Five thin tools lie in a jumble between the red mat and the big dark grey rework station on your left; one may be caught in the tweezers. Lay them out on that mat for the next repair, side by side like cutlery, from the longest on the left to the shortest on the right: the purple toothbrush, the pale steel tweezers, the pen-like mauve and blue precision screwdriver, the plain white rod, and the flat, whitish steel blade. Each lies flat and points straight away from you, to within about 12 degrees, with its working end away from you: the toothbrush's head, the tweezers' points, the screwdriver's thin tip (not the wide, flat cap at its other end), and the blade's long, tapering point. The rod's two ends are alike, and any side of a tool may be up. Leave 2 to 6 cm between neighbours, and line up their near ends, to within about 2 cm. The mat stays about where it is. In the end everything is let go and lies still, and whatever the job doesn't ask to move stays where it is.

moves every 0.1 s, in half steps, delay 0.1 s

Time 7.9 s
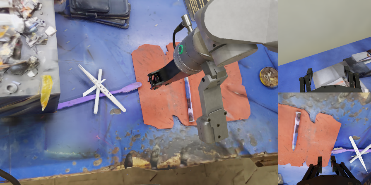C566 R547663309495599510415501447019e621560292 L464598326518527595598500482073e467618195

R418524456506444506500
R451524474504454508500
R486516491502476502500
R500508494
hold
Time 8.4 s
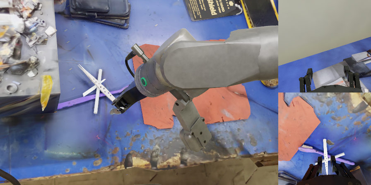C566 R535667303487599510437500423019e613565292 L464598326518527595598500482073e467618195

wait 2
R504520498504498504500
R508540496506496506500
R510544491
R504538492
R500528498
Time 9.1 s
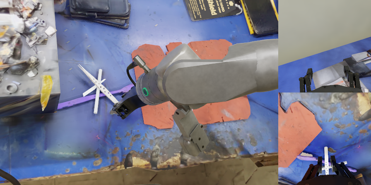C566 R536675303485598512438500422019e614569291 L464598326518527595598500482073e467618195

R500522498
R500514500500500500488
R500508500500500500488e504516496
R498504500500500502493e506514496
hold
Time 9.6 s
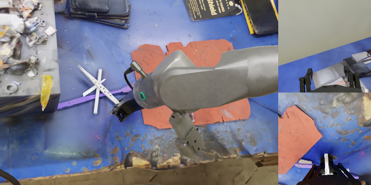C566 R536678302485598512438500421008e614571290 L464598326518527595598500482073e467618195

hold
hold
R500488500
R500476500
R498458502
R498446504
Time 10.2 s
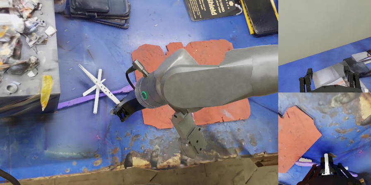C566 R537674302485598512438500422008e615571291 L464598326518527595598500482073e467618195

R496462504
R496484504e506502498
R500498502e504508498
hold
hold
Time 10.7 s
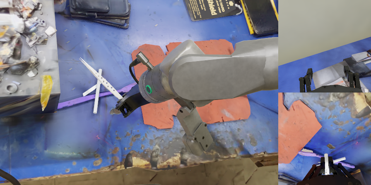C566 R536670302484598512438500422008e617569291 L464598326518527595598500482073e467618195

hold
R510494500498514496500
R522490499496530494500
R546492496492550494500
R572496494486564491500
R586502494484566491500
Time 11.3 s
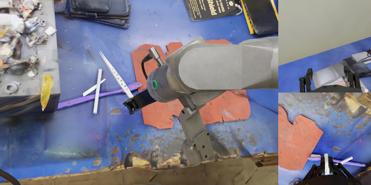C566 R549668302496600509412500453008e623570290 L464598326518527595598500482073e467618195

R588506494486564495500
R574516494488556497500
R560522495488548497500
R536528496492528498500
R520532499496512500500e500498500
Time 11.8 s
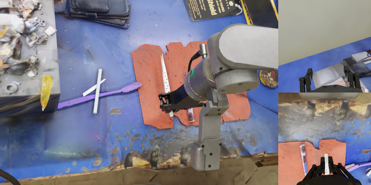C566 R563673300500600500400500490008e633572287 L464598326518527595598500482073e467618195

R508530496e492494506
R508524502
R502512502502500498510
R500504500500500498510
R498500498500498500507
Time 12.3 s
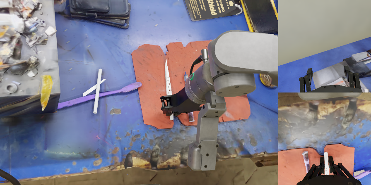C566 R564677301500600500400500491016e633571287 L464598326518527595598500482073e467618195

hold
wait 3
R498476500
R492450500
R452434504500506500508
R416434504500510502508
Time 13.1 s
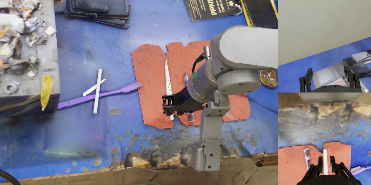C566 R562669300501600499400501493019e629569288 L464598326518527595598500482073e467618195

R384458500502510502496e407480523
R378482500502512502495e387488518
R378500500502510500500
R384512500500514500500
R408522495498514500500
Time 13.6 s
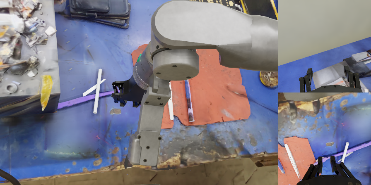C566 R532665300500600500400500504018e608568291 L464598326518527595598500482073e467618195

R434530495498514500500
R468520496498508500500
R488506495e486496499
Re496490502
hold
